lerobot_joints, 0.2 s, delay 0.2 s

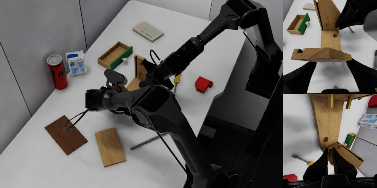R joints 52 121 -80 -45 54 -6, 359 -43 74, 51 -22 -83, 85 -3 53, 8. L joints -10 125 -84 -52 58 114, 400 84 68, -3 -67 -74, -100 4 0, 88. Camera -14 731 1023, 30 -57 -77, -89 -46 0
{"right_j1.pos": 51.9, "right_j2.pos": 120.8, "right_j3.pos": -79.9, "right_j4.pos": -45.2, "right_j5.pos": 53.9, "right_j6.pos": -5.6, "right_grip.pos": 8, "left_j1.pos": -9.9, "left_j2.pos": 125.5, "left_j3.pos": -84.4, "left_j4.pos": -51.6, "left_j5.pos": 58.0, "left_j6.pos": 113.6, "left_grip.pos": 88}

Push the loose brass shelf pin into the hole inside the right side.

{"right_j1.pos": 51.3, "right_j2.pos": 121.4, "right_j3.pos": -80.1, "right_j4.pos": -45.7, "right_j5.pos": 54.5, "right_j6.pos": -5.2, "right_grip.pos": 1, "left_j1.pos": -9.7, "left_j2.pos": 125.5, "left_j3.pos": -84.4, "left_j4.pos": -51.6, "left_j5.pos": 58.0, "left_j6.pos": 113.6, "left_grip.pos": 81}
